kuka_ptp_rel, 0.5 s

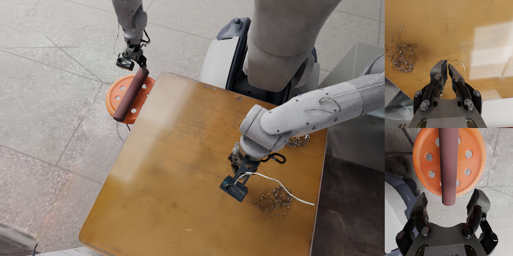R joints -46 -13 -48 -75 11 -3 -23, 131 -544 -130, 39 0 -92, -1 -100 0, 97. L joints 34 -82 -11 -63 21 37 -62, 490 21 66, 23 -5 -97, -24 -97 -1, 1. Camera 698 -52 816, -37 -13 -92, -34 94 0

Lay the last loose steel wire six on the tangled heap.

R: GRIP(97.6)
L: PTP_REL {A1 0.40, A2 6.76, A3 -7.03, A4 5.42, A5 -1.32, A6 0.68, A7 0.24}
L: GRIP(0.0)
